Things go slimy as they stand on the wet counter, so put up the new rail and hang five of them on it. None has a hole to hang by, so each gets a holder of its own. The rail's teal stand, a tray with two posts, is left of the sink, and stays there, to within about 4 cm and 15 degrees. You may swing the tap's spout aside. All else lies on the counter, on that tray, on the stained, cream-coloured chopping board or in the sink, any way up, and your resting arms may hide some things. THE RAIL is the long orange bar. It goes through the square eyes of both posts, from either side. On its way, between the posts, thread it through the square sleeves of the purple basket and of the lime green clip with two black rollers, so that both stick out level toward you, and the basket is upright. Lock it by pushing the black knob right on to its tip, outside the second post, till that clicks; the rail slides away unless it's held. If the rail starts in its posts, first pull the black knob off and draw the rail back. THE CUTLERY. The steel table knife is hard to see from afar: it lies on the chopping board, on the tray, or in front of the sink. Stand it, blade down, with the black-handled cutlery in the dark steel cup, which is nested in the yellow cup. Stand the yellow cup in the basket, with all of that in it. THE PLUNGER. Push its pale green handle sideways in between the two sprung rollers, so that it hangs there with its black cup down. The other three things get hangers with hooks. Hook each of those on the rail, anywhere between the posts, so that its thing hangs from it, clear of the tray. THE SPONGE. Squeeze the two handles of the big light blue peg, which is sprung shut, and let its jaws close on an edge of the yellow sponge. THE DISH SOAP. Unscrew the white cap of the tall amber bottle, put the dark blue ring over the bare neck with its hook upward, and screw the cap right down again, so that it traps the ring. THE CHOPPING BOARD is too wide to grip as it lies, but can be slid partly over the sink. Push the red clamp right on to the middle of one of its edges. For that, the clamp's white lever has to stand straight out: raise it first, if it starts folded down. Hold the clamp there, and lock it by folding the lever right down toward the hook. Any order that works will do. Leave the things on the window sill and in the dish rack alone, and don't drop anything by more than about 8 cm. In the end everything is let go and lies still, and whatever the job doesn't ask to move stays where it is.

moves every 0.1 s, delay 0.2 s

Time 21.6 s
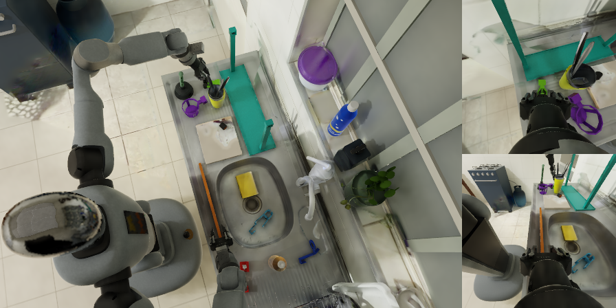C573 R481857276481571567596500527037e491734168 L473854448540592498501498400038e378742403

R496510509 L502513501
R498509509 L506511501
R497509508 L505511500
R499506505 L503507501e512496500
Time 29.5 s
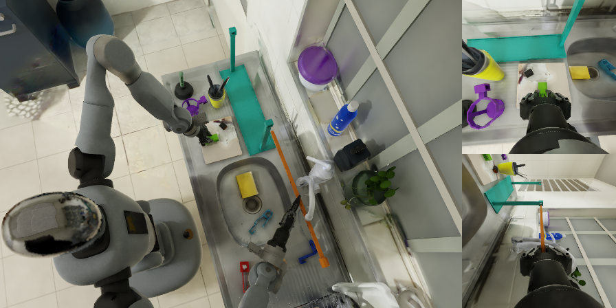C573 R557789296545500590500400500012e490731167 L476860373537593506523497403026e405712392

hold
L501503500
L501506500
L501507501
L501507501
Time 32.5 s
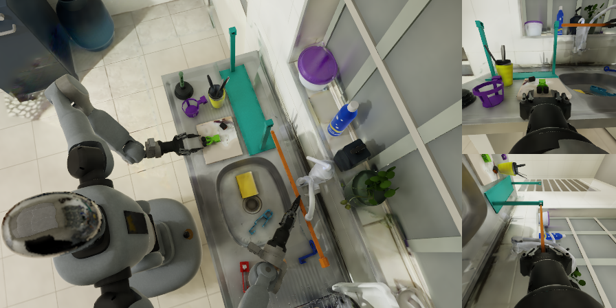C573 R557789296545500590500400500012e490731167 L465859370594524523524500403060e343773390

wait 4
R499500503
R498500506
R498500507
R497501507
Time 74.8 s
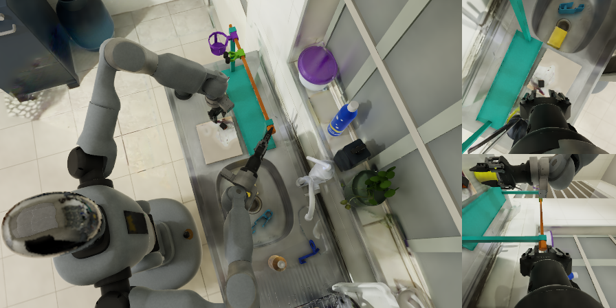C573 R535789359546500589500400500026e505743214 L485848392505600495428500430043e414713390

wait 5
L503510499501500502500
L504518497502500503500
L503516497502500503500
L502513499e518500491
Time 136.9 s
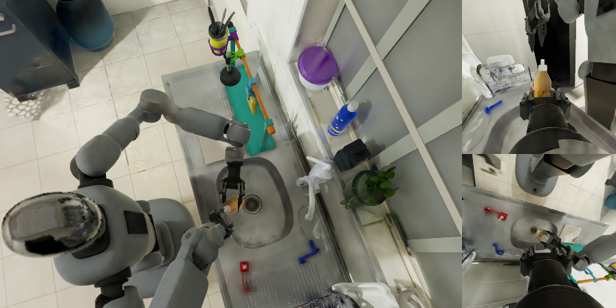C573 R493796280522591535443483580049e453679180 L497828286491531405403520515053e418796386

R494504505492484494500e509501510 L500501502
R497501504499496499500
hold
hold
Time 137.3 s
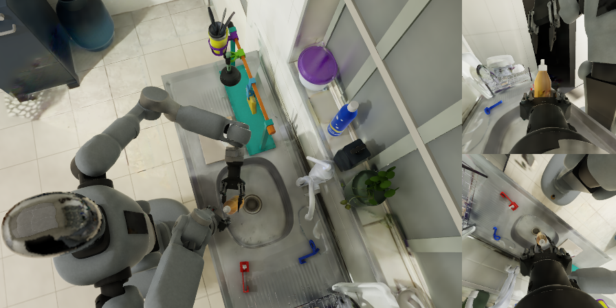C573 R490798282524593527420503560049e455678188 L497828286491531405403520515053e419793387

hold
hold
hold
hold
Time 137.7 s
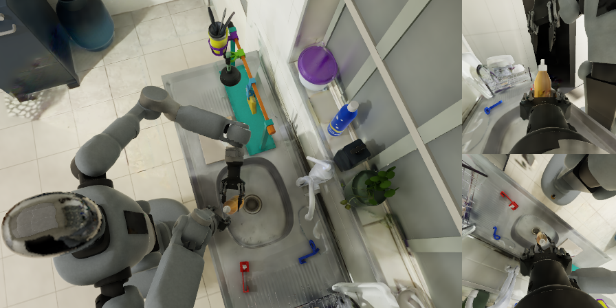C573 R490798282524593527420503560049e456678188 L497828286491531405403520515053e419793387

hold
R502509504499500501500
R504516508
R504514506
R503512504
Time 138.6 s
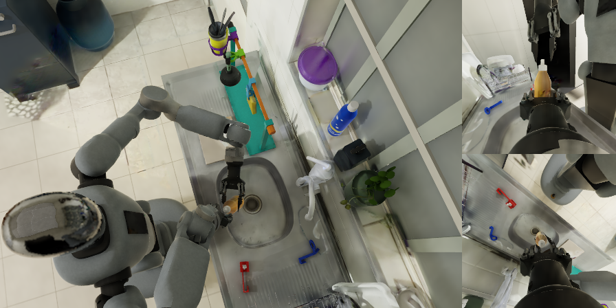C573 R491805285523594527420502560049e462680194 L497828286491530405403520515053e419792387

R503506501e512507500
R502507503
R503506502
R503506501
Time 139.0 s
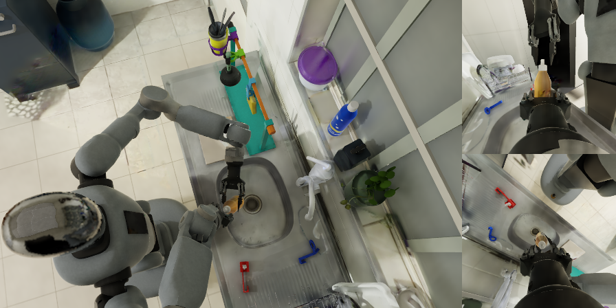C573 R492807286523594527420502560049e465681195 L497828286491530405403520515053e419792387

R502504500500501500460
R502502499500501500460e505503499
R502500499499501500463e504503498
R500500500500500500476
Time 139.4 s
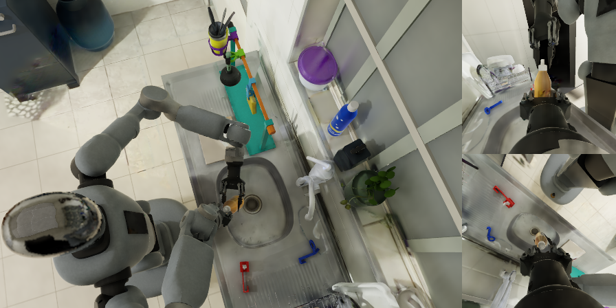C573 R492809287523594527420502560031e467682196 L497828286491531405403520515053e419792387

R500500500500500500476
R500500500500500500476
hold
hold
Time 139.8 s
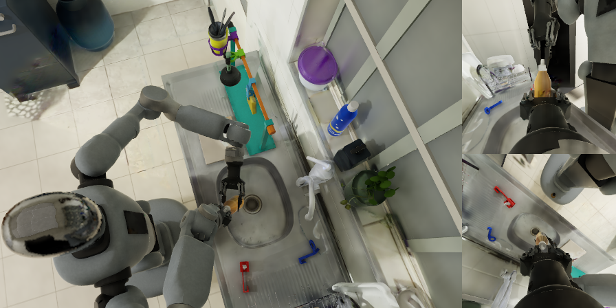C573 R493809286523594527420502560025e468683195 L497828286491530405403520515053e419792387

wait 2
R500500500496486496490
R500499500493472492490
R499499500492469491490
R499499500492469491490
R499500500492469491490
R499500500493469491490e491493503
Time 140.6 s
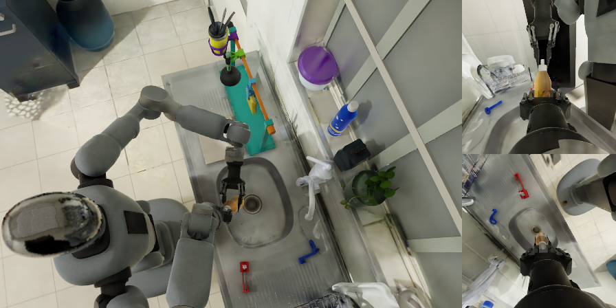C573 R493809286523594526404517524025e469685194 L497828286492530405403520515053e419792387

R499499500493468491490e483484509
R500498498492468490490
R500498499492469490490
R499498499492469491490e484487509
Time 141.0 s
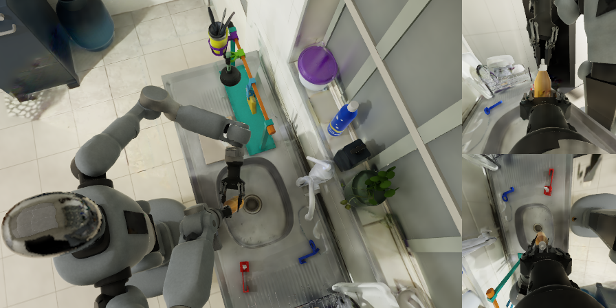C573 R493809286524593527408531474025e468683194 L497828286491530405403520515053e419792387

R499498499492469491490e484487509
R500498499492469490490
R500499499492469490490
R499499499492469491490
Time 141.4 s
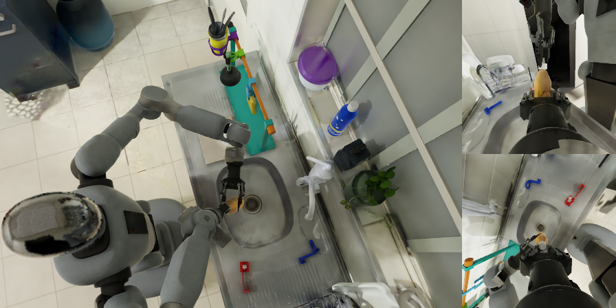C573 R493808286524593527437536431025e463680197 L497828286491531405403520515053e419792387

R499498499492468491490e499500496
R499498499492468491490e503503494
R499500500496483495490
R499500500499497499490
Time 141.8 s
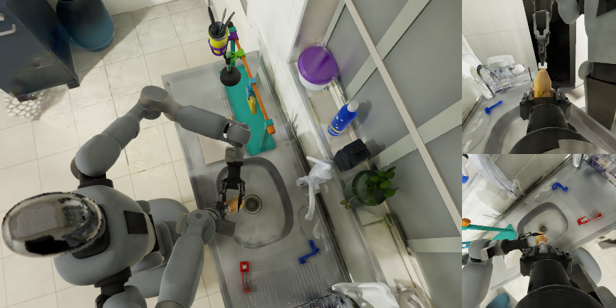C573 R493807286525593527483532407025e460678198 L497828286492531405403520515053e419792387

hold
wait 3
R499497499
R498495498
R498495498
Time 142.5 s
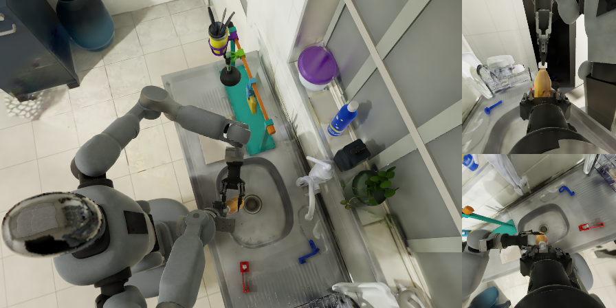C573 R493807286525593527491530405025e461678197 L497828286492531405403520515053e419792387

R498495498e504504489
R498494498e504505487
R498496500
R499495499
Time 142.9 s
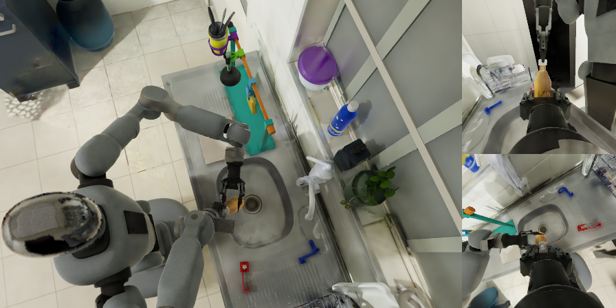C573 R492805285525593527491529405025e460678194 L497828286491531405403520515053e419792387

R499493498
R499495499
R499498500
hold
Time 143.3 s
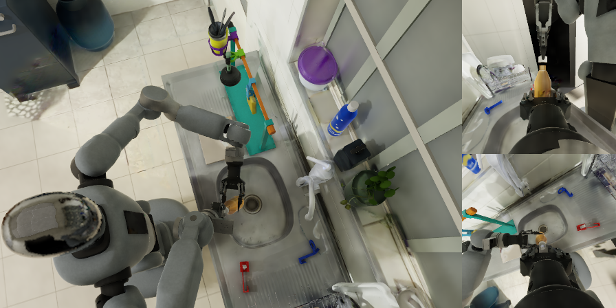C573 R492803285525593527491530405025e460679192 L497828286491530405403520515053e419792387

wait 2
R502490492500503502490
R504480482499507503490
R523491472498518505490
R537507464496526507490
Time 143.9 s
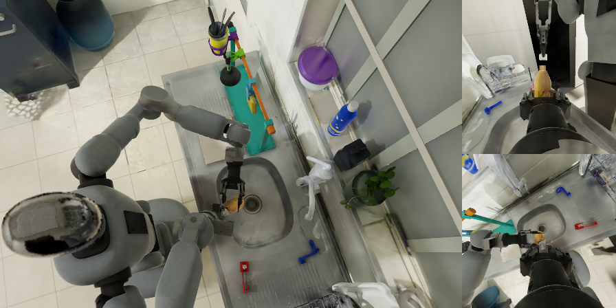C573 R491800282523594525488528405025e459679190 L497828286491530405403520515053e419792387

R542525465496527508490
R541534471497526508490
R537542473497525508490
R536544475498524507490
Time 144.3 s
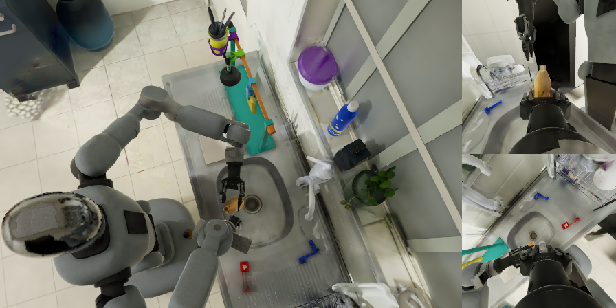C573 R504805268520597513454521414025e461681188 L497828286491530405403520515053e419792387

R533546475498524507490
R533547475498523506490
R532548476498521505490
R530549476498520506490
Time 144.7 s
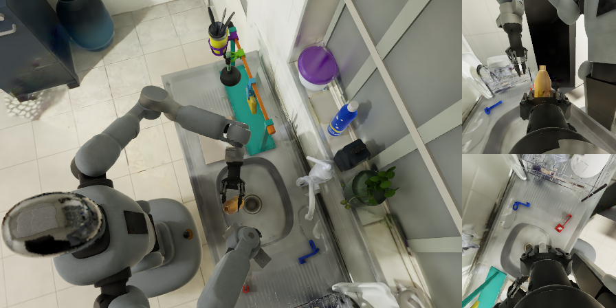C573 R517823258512599504425512435025e475690193 L497828286491530405403520515053e419792387

R530550476499518505490
R531550475499516504490
R528551475499515505490
R528551476499514504490
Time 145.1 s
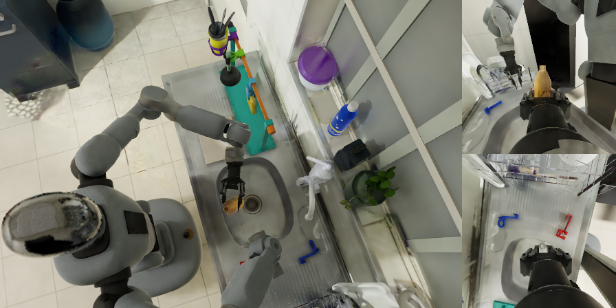C573 R529843249505600500410505457025e488703195 L497828286491530405403520515053e419792387

R519543484499508502490
R509534492499503500490
R503518498
R501506499
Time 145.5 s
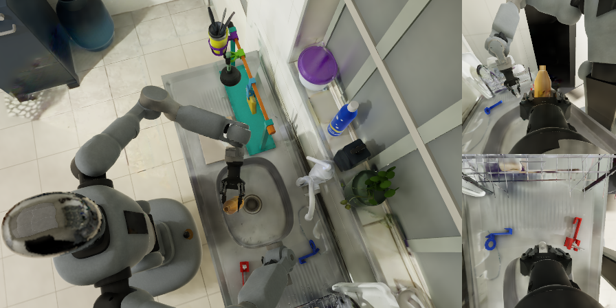C573 R537861241500600499404500472025e496717196 L497828286491530405403520515053e419792387

R503500500
hold
hold
hold
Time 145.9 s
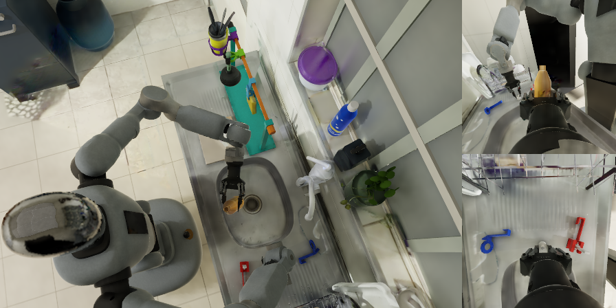C573 R537864241500600499404500472025e498720197 L497828286491530405403520515053e419792387

hold
R501504500
R500507500
R500508500
R501507500
R501507500
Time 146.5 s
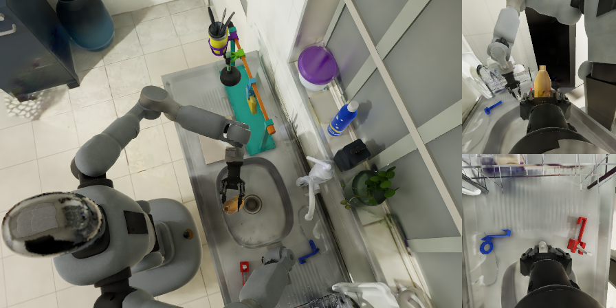C573 R538866241500600498404500472025e498721198 L497828286491530405403520515053e419792387

R500500500
hold
hold
R500499499
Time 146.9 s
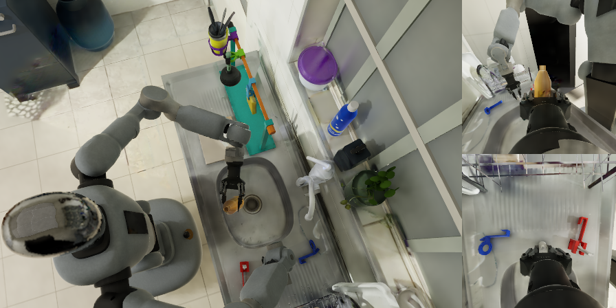C573 R538866241500600498404500472025e498722198 L497828286491530405403520515053e419792387

R499498499
R499498499
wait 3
R500500498500500500521
R500500499500500500521
R500499500500500500518
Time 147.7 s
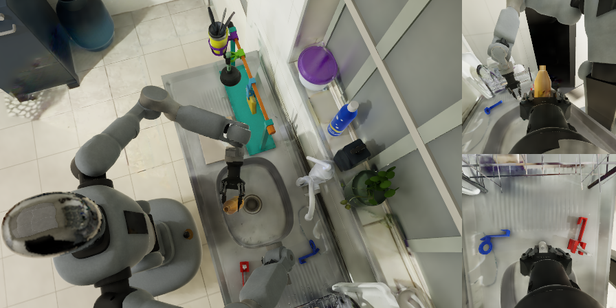C573 R537866241500600499404500472026e498721198 L497828286491530405403520515053e419792387

R500499500500500500506
R500481500
R500462501
R509462507504512498481
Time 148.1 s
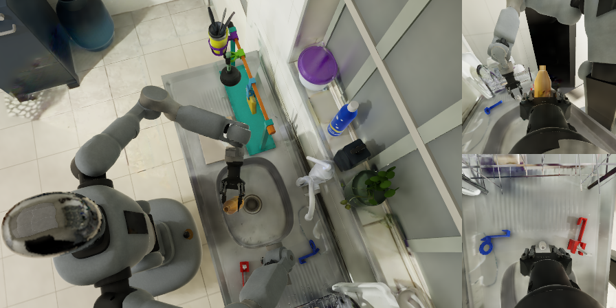C573 R537865241500600499404500472045e497720197 L497828286491530405403520515053e419792387

R513472511508523496481
R517485510511527496486
R520492511513529496500e496506476
R522498506513530497500e497509478
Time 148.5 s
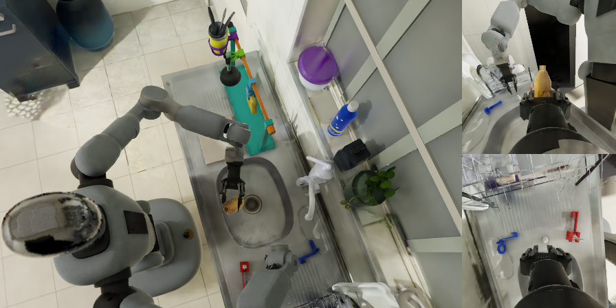C573 R541852243504600506400505494029e493715190 L497828286491530405403520515053e419792387

R522500502513529497500
R523501501514530497500
R521502501514530497500
R521502501514530497500e497513483
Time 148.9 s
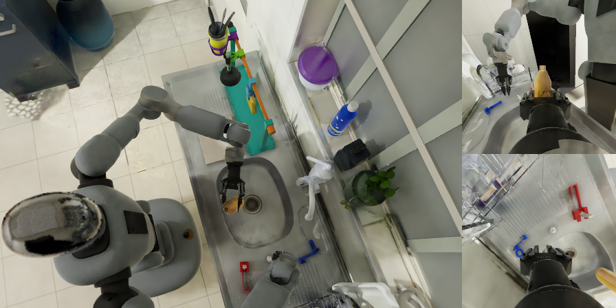C573 R552850246517596521409507540027e492719179 L497828286491530405403520515053e419792387

R520502501514529497500e498512487
R519503496513529497500
R517504496514530497500
R515505494514530498500
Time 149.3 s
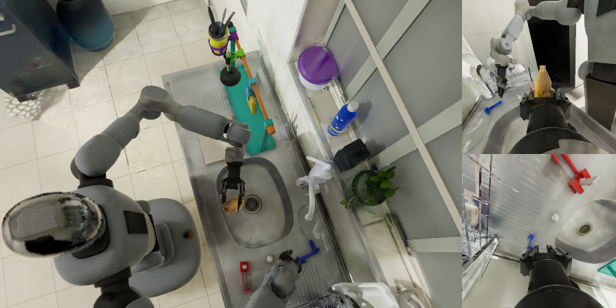C573 R562850246534589529436499577027e490726171 L497828286491530405403520515053e419792387

R513507493515529499500
R511510489516528500500
R509512487517528500500
R505509492509516500500
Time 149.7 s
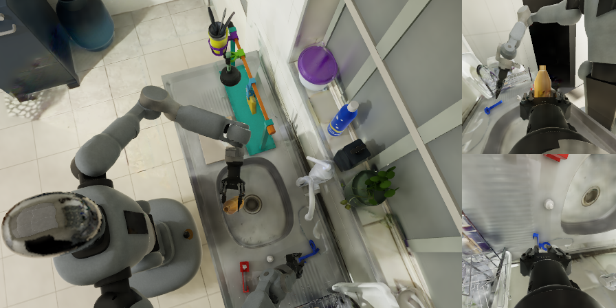C573 R569852243551581529476481595027e489735164 L497828286491530405403520515053e419792387

R499505499502503501500
R501498503
hold
hold
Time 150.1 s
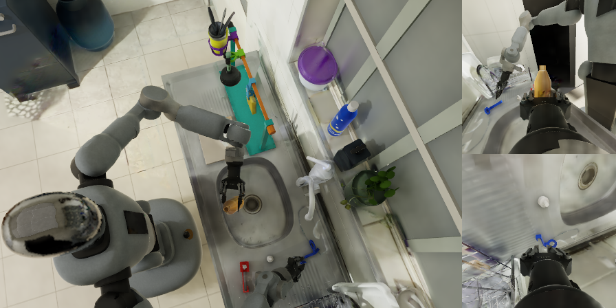C573 R571855240556578527494471595027e489740162 L497828286491530405403520515053e419792387

R507509505
R511517508
R509515506501500500500
R508511504
R509510504
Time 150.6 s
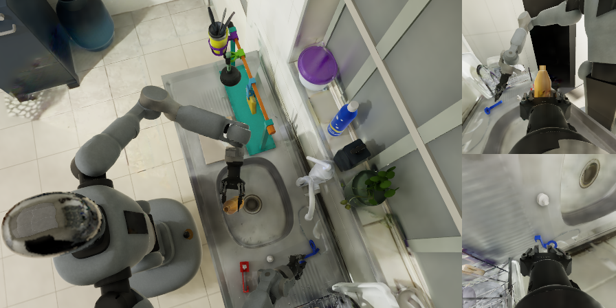C573 R573859242556578528494470595027e491742165 L497828286491530405403520515053e419792387

R508510505
R506507503
R505506502
R505506503
